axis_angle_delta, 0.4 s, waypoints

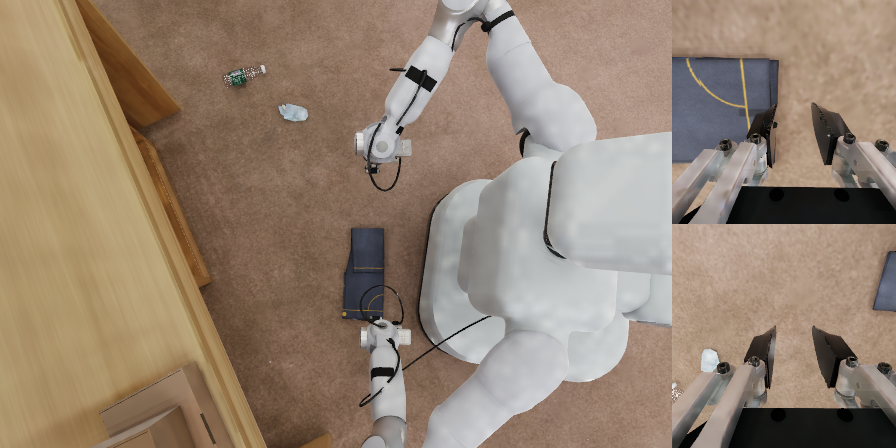R 337 -247 277, 3 -14 -99, -21 97 -14, 31. L 212 253 64, 0 0 -100, -13 99 0, 31. Camera 363 163 1441, 3 -17 -98, -98 -19 0

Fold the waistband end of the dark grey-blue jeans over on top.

right position: 0.0 0.0 0.0; rotation: 0.42 -0.85 0.31 0.1; gripper: 3.2
left position: -0.2 0.7 -3.3; rotation: -0.09 0.00 -1.00 1.2; gripper: 3.2
